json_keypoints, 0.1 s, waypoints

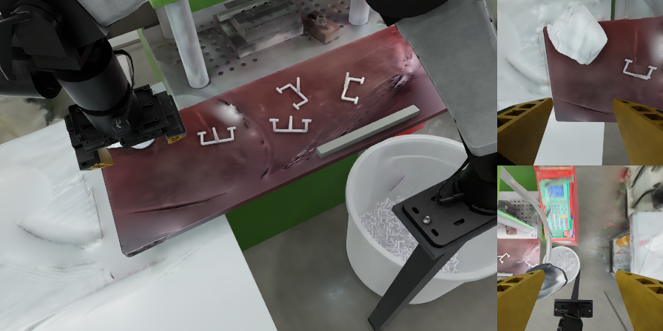R 272 -241 389, 49 2 -87, 1 -100 -1, 94. L 250 585 157, 27 2 -96, -4 -100 -3, 79. Camera -112 535 520, 57 -16 -81, -41 -90 -11
{"right": {"points": [213.7, -243.2, 494.0, 271.4, -184.2, 389.9, 273.1, -298.1, 388.6]}, "left": {"points": [217.7, 583.2, 272.1, 248.2, 535.9, 155.2, 252.4, 634.6, 158.1]}}

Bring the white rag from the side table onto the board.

{"right": {"points": [213.6, -243.1, 494.2, 271.4, -184.1, 390.1, 273.1, -298.1, 388.8]}, "left": {"points": [247.8, 576.7, 289.6, 261.4, 539.9, 165.7, 252.0, 638.8, 175.5]}}
